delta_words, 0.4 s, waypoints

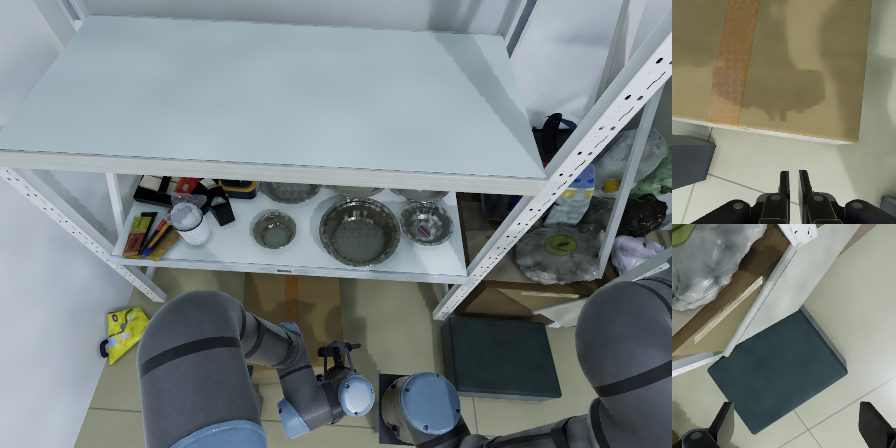R 808 879 247, -15 97 20, 72 25 -65, 87. L -5 1097 168, -20 94 27, 97 14 20, 9. Camera 1029, 1 85 52, 100 -2 0

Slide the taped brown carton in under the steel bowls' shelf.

R right 8 down 10 near 7 tipnear 1 cw 1 L right 7 down 32 near 7 tipaway 0 close 9
